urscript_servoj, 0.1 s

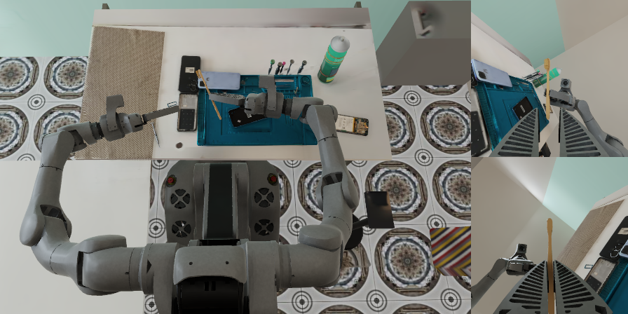R joints -57 -29 -21 -68 51 -48 64, 562 13 170, 19 98 -5, 60 -16 -78, 9. L joints 73 54 14 -80 -77 51 -59, 511 145 180, 32 -94 -9, -45 -24 86, 33. Camera -6 -43 1244, 31 -1 -95, -2 -100 1
servoj([-0.9900, -0.4978, -0.3649, -1.1921, 0.8977, -0.8315, 1.1106]) # right
rq_move(235) # right
servoj([1.2807, 0.9435, 0.2367, -1.3957, -1.3497, 0.8965, -1.0236]) # left
rq_move(184) # left

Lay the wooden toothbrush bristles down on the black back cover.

servoj([-0.7797, -0.5691, -0.5460, -1.0141, 0.6971, -0.6586, 1.3311]) # right
rq_move(255) # right
servoj([1.0663, 1.0103, 0.3622, -1.4036, -1.1521, 0.9354, -1.0796]) # left
rq_move(182) # left
